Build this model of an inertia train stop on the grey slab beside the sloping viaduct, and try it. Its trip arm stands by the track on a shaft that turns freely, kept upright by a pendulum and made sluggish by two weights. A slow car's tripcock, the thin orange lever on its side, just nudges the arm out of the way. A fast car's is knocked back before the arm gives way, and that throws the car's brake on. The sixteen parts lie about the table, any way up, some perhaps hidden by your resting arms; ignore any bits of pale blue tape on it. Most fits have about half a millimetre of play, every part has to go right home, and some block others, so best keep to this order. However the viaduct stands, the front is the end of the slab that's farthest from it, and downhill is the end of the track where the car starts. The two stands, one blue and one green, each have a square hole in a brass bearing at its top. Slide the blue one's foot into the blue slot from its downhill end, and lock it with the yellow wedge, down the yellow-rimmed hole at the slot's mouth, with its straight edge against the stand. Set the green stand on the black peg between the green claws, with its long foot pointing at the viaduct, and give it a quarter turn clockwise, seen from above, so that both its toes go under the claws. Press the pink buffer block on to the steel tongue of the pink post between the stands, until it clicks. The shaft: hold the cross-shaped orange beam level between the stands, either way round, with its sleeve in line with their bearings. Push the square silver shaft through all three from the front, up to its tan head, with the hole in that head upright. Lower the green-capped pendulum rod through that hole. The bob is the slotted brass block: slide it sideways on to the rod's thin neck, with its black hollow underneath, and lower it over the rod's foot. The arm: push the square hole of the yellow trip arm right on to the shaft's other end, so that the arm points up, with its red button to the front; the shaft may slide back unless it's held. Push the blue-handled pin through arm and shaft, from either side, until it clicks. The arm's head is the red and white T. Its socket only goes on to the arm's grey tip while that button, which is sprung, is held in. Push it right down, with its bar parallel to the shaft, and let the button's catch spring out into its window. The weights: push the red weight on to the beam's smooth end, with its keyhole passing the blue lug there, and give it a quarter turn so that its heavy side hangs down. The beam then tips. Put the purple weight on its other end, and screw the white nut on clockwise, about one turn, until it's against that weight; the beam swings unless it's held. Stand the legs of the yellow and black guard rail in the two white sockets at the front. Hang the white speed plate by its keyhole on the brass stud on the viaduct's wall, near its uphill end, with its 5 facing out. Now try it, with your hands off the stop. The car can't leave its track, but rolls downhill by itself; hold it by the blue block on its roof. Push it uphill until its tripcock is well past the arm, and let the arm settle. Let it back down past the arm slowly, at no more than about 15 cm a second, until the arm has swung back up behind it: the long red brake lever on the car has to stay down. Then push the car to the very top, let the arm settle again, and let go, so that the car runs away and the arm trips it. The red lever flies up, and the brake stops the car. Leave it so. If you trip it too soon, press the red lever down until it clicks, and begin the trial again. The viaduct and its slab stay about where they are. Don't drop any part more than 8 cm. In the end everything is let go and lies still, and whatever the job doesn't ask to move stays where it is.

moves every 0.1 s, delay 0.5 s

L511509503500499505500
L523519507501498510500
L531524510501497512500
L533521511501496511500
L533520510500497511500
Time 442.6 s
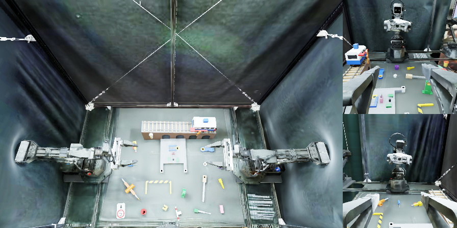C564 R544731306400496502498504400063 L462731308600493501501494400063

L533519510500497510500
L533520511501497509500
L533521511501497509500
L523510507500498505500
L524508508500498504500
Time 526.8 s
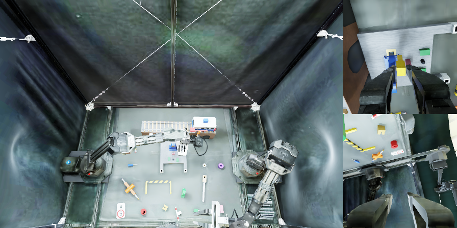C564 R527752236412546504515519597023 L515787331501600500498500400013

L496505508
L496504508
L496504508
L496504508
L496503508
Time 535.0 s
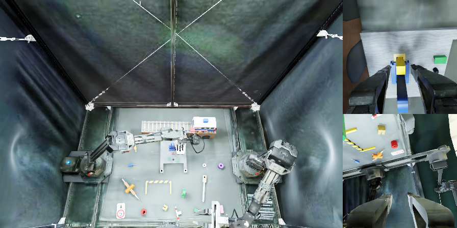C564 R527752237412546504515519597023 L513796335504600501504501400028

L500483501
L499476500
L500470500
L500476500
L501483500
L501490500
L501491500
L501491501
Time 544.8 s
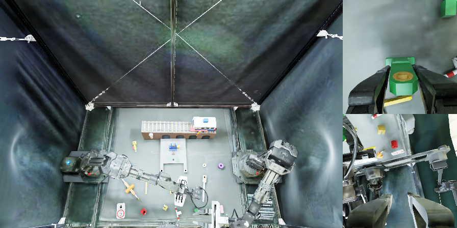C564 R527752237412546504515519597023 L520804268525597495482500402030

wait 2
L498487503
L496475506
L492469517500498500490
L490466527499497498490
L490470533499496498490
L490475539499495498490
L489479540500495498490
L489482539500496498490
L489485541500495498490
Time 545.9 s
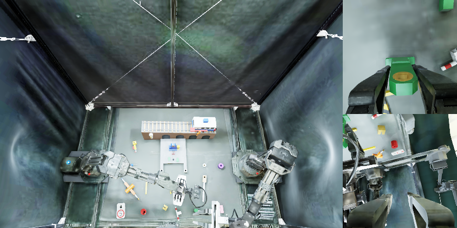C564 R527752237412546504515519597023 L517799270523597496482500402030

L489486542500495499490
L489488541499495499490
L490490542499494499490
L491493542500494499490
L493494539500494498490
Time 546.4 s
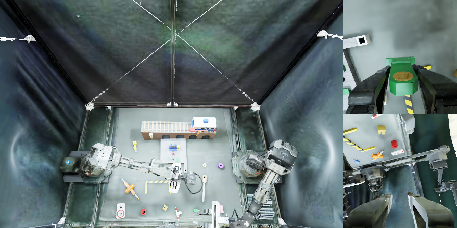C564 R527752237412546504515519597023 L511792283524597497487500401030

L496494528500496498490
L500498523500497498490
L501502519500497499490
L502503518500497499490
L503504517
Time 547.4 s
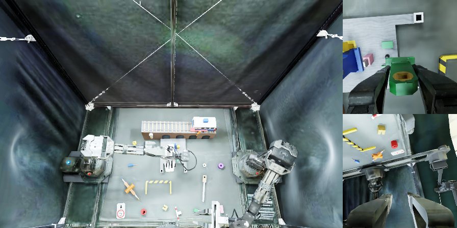C564 R527752237412546504515519597023 L505790310525597501500501400030

L501506510
L500505508
L500504505
L500503504
L500503504
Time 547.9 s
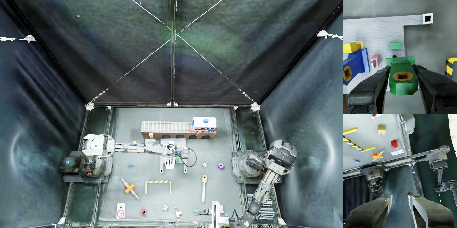C564 R527752237412546504515519597023 L505791314525597501501501400030

L500503504
L501503504
L500503504
L501503504
L500503504
L501503504
L500503504
L500503504
L500503504
L501506504
L501508504
L500509504
L499509504
L500509504
L500508504
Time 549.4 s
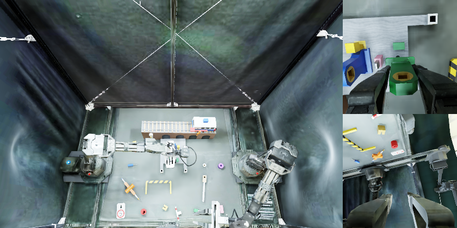C564 R527752237412546504515519597023 L505792315525597501502501400030

L500505504
L500503503
L499502502
L499502502
L500502502
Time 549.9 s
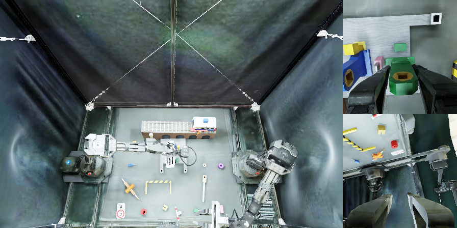C564 R527752237412546504515519597023 L505795316525597501502501400030

L500502502
L501501502
L500502502
L500502502
L500502502
L500502502
L500502502
L500503502
L500504501
L500504501
L499505500
L499503500
L499502500
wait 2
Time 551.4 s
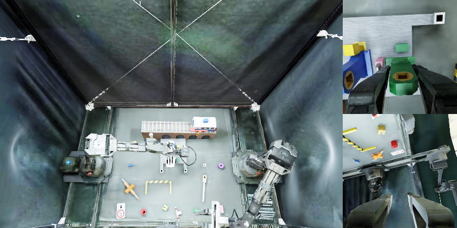C564 R527752237412546504515519597023 L505796317525597501503501400030

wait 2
L500503499
L500505499499499500490
L500508498
L499509499
L499506499
L499504500
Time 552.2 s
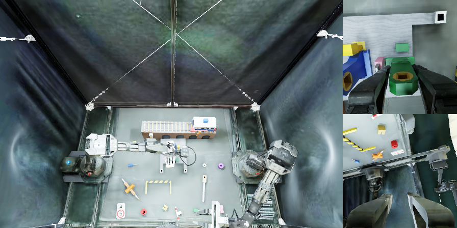C564 R527752237412546504515519597023 L505797317525597501503501400030

L499502500
L499502500
L499502500
L499502500
L499502500
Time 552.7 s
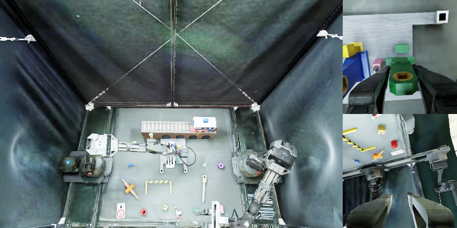C564 R527752237412546504515519597023 L505799316526597501503500400030

L499502500
L499502500
L499502500
L499502500
L499502500
L499502500
L499502500
L499502500501508501490
L500501500501516501490
L500500500500521501490
L501500500500522501490
L501500500500522501490
L501499500500522501490
L502500500501526500490
L503500496501529500490
L503500489500528500490
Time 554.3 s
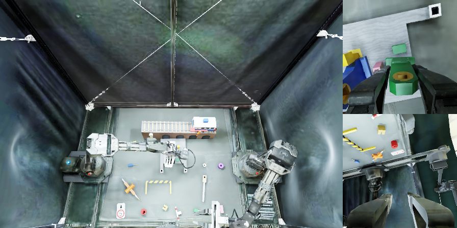C564 R527752237412546504515519597023 L505799316525597496484500401030

L502500489499524500490
L502501489499523500490
L502501489499524501490
L502500489499524501490
L502501489499524501490
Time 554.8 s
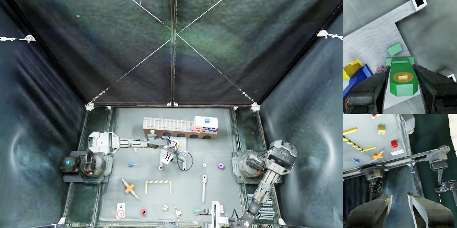C564 R527752237412546504515519597023 L505799319522597491456502410030

L502501489499524500490
L502500488499524500490
L502500488499524500490
L502500488499525500490
L502500489499525501490
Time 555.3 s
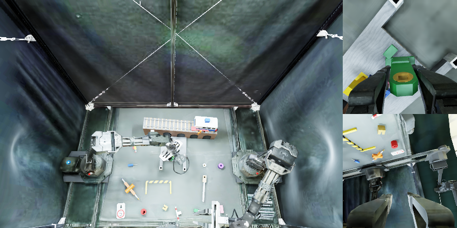C564 R527752237412546504515519597023 L505799319516597484425501434030

L502500488499524501490
L502500488499520500490
L501500488499517500490
L502499489499514500490
L502500488499514500490
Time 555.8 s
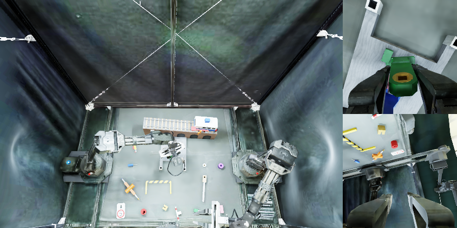C564 R527752237412546504515519597023 L505799319510597479407501463030

L501500488499514500490
L502499488499514500490
L502499488499510500490
L502500488499506500490
L502500488499504500490
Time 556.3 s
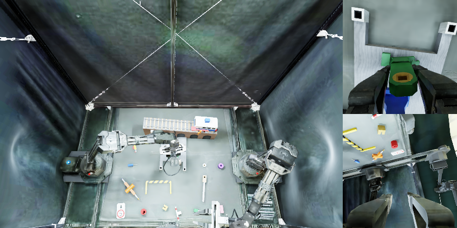C564 R527752237412546504515519597023 L505799319504597477401501487030

L502500488499503500490
L502499488499503500490
L502499488499503500490
L502499488499503500490
L502499488499503500490
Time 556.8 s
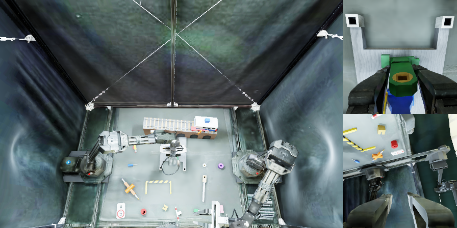C564 R527752237412546504515519597023 L505799319501597477400501498030

L502499488499503500490
L502499488499503500490
L502499488499503500490
L502499488499503500490
L502499488499503500490
L502499488499503500490
L501500491499503500514
L501500494499503500500
L501498497
L501495500500502499491
L501494502500502499490
L501494502500502499506
L502494502500501499511
L502494501500500499507
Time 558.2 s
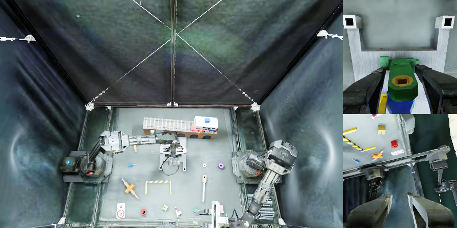C564 R527752237412546504515519597023 L504801318500597477400500499042

L503493499
L503493499
L503493499
L503493499
L503493499
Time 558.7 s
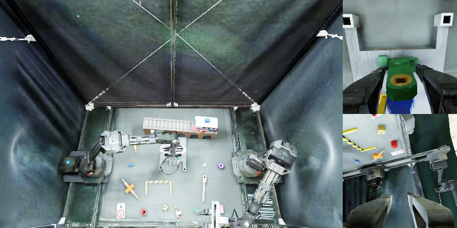C564 R527752237412546504515519597023 L504801319499597477400499501044

L503494499
L503494500
L503494499
L503495500
L503495499
L503495499
L502495499
L503495499
L502495499
L502495499
L502495499
L502495499
L503495499
L503496500500499498500
L502497501500497498500
L501498500
hold
L499498499
L498498500
L498498500
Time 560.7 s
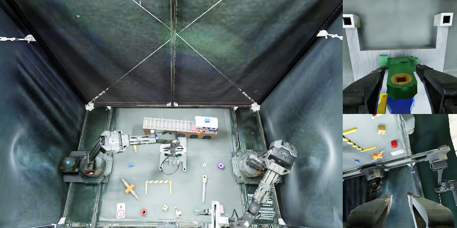C564 R527752237412546504515519597023 L504801319500597477400500500044

L498498500
L498498500
L498498500
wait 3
L500500500500500500472
L500500500500500500472
L500500500500500500484
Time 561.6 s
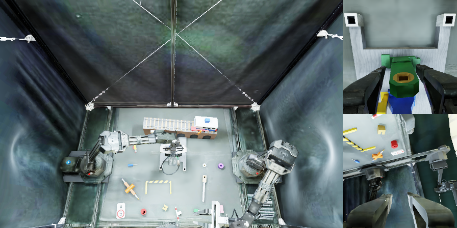C564 R527752237412546504515519597023 L505800319501597477400501499044

L500500499500500500488
L500500499500500500488
L499500500500500501488
hold
hold
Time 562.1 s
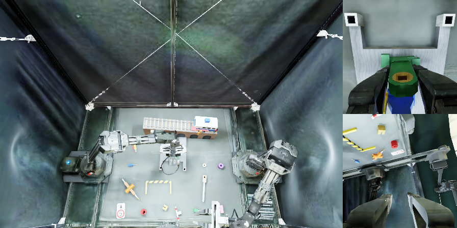C564 R527752237412546504515519597023 L505800319501597477400501499029

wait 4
L501500500500502500490
L500501500500503500490
L500501500501504500490
L501500500501505500490
L500501499501506500490
L500501499500507500490
L500501499500505500490
hold
hold
hold
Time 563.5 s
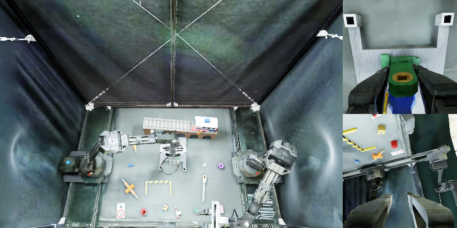C564 R527752237412546504515519597023 L505800319501597477400501501030

hold
hold
hold
hold
hold
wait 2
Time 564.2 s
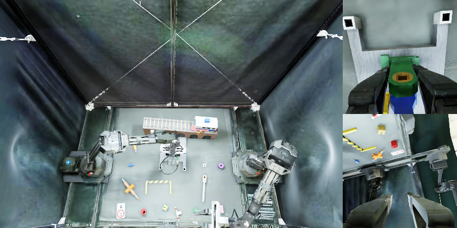C564 R527752237412546504515519597023 L504800319500597477400501505030

L501501498
L501501495
L501501494500499500490
L501501493
L502500491
L502500489
L502500487500498500490
L503500485
L503500483
L502500482
L502500482
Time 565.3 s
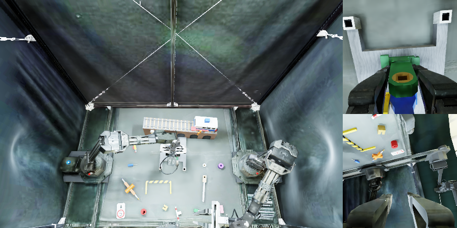C564 R527752237412546504515519597023 L505800319499597477400501506030

L502501482
L502501483
L502501483
L502501483
L502501483
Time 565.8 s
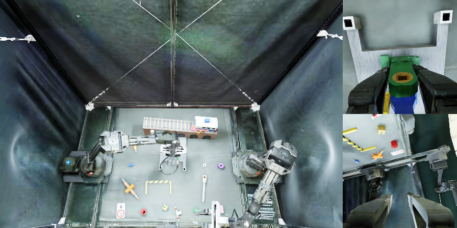C564 R527752237412546504515519597023 L505800319499598479400500505030

L502501483
L502501482
L501501483
L501501483
L501501483
L502500483
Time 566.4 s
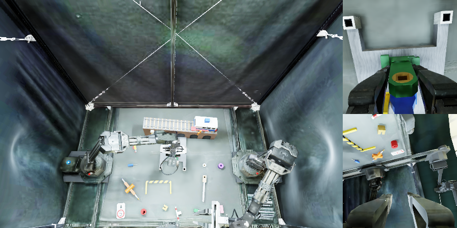C564 R527752237412546504515519597023 L505800319499598479400500505030

L502500483
L502501482
L503501482499499500490
L504501481
L505501480
L505501480
L506500481
L505500481
L505500482
L505500483
L504500483
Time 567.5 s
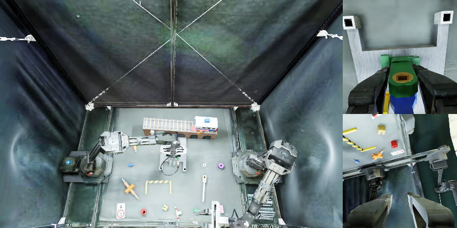C564 R527752237412546504515519597023 L505800318500598479400500503030

L504500483
L504500483
L504500483
L504500483
L504500483
L504500483
L504500483
L503501484
L501501487
L501500489
L501500489
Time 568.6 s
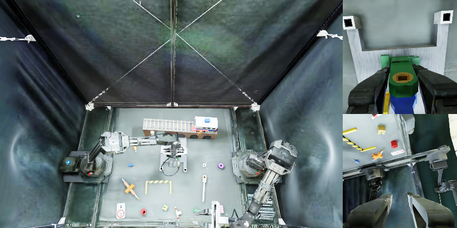C564 R527752237412546504515519597023 L506800318499598479400500503030

L501500490
L501500489
L501500490
L501500490
L501500489
L501500490
L501500489
L501500490
L500500489
L501500489
L501500492498501500514
L501500495
L500500502
L497501522501497500491
L497501531502495500490
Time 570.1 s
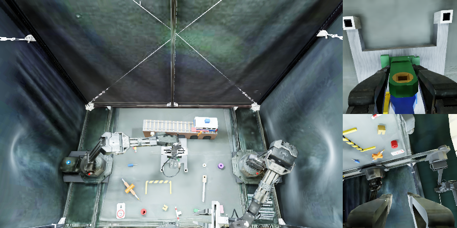C564 R527752237412546504515519597023 L506800317500598479400500502030

L497501531502495501506
L496501529502495501511
L496502528502495501507
L496502528502495501500
L496502528502495501500
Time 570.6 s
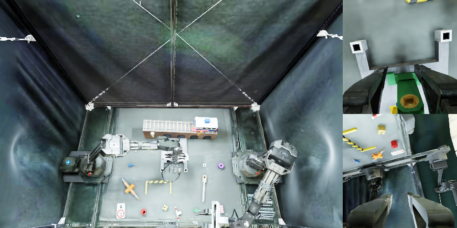C564 R527752237412546504515519597023 L508800309500597476400502507036

L496502528502495501500
L496502528502495501500
L496502528502495501500
L496502522501496501500
L497501513
L498501504
hold
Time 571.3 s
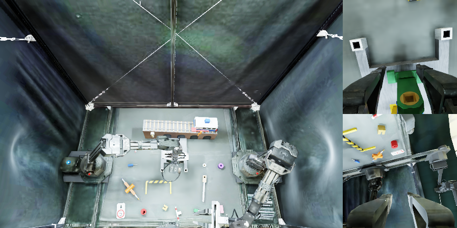C564 R527752237412546504515519597023 L508800310500597477400502507044

hold
L498501501
L498501501
L499501501
hold
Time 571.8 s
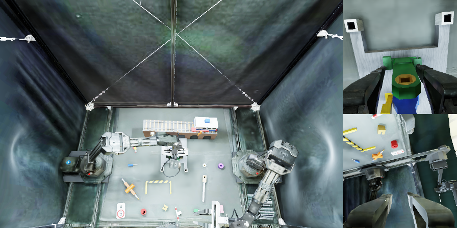C564 R527752237412546504515519597023 L507800316500597478400501503044

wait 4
R513503498501499497500 L499490503
R527505496501498495500 L500481505
R537511495501496493510 L501474507
R540517494502494491510 L503469506
R537520496502494491506 L504469506
R535523499502494490509 L504469505
R536525500503494489508 L503468505
R535525500503494489500 L503469505500499497500
R535526501503494490508 L503476504501499497500
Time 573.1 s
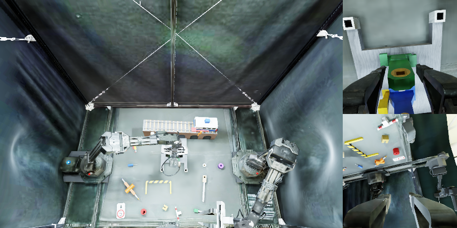C564 R533754236414551504515518597027 L506798317497597477400498503044

R536527503503494490508 L503483503501499497500
R535528503503494489500 L503487501
R534528504503494489508 L503488500
R534529506503494489508 L503489500
R533528507503494490500 L504489500
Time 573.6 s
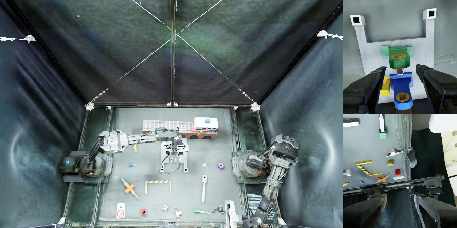C564 R549765237423564499509511599042 L506788319497597477400498504044

R533529508503494489507 L503489500
R532529510504494489507 L503491499
R529528510503495490500 L502493499
R522520506502496493500 L502493499
R516518505502496495500 L502493499
